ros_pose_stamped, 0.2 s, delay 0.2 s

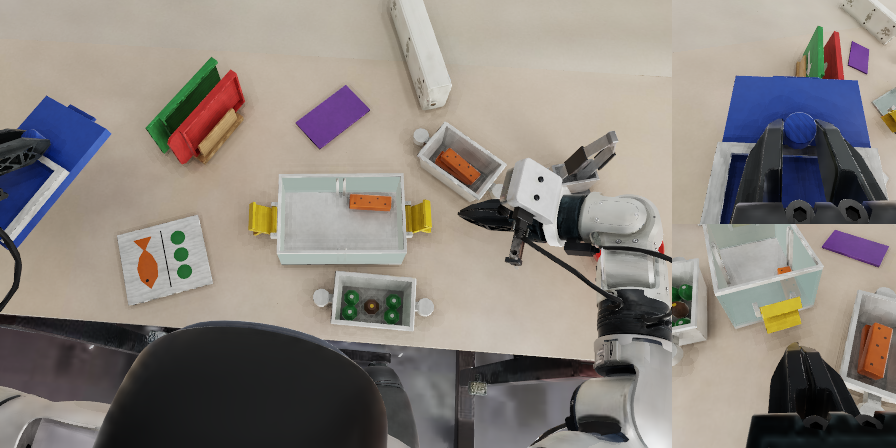R 307 -147 61, 11 80 -58, 99 -13 0, 0. L 282 339 143, 71 -44 -56, -35 -90 25, 20. Camera 76 -27 682, 30 5 -95, 17 -99 0
right_pose: {position: {x: 0.3075, y: -0.1475, z: 0.0614}, orientation: {x: -0.669, y: -0.587, z: -0.344, w: 0.300}}
right_gripper: {position: 0.0000}
left_pose: {position: {x: 0.2818, y: 0.3392, z: 0.1430}, orientation: {x: 0.876, y: -0.106, z: 0.428, w: 0.197}}
left_gripper: {position: 0.0199}

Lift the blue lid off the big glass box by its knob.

right_pose: {position: {x: 0.3076, y: -0.1475, z: 0.0615}, orientation: {x: -0.669, y: -0.587, z: -0.343, w: 0.300}}
left_pose: {position: {x: 0.2931, y: 0.3300, z: 0.0916}, orientation: {x: 0.865, y: -0.188, z: 0.437, w: 0.156}}
left_gripper: {position: 0.0000}
